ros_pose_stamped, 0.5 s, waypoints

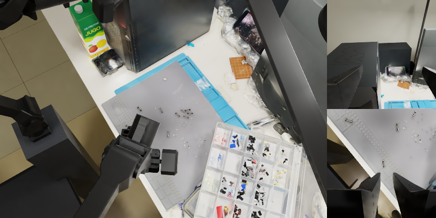R 240 -64 113, 27 18 -94, 79 -60 12, 18. L 359 226 455, 98 0 -19, -1 -100 -3, 86. Camera 160 -288 948, 21 36 -91, 86 -51 0
right_pose: {position: {x: 0.2403, y: -0.0641, z: 0.1132}, orientation: {x: -0.879, y: -0.448, z: -0.165, w: 0.018}}
right_gripper: {position: 0.0177}
left_pose: {position: {x: 0.3590, y: 0.2263, z: 0.4551}, orientation: {x: -0.772, y: 0.011, z: -0.635, w: 0.009}}
left_gripper: {position: 0.0855}

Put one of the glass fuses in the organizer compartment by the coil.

right_pose: {position: {x: 0.2577, y: -0.0568, z: 0.0222}, orientation: {x: -0.839, y: -0.544, z: 0.002, w: -0.002}}
right_gripper: {position: 0.0157}
left_pose: {position: {x: 0.3589, y: 0.2263, z: 0.4553}, orientation: {x: -0.772, y: 0.011, z: -0.636, w: 0.009}}
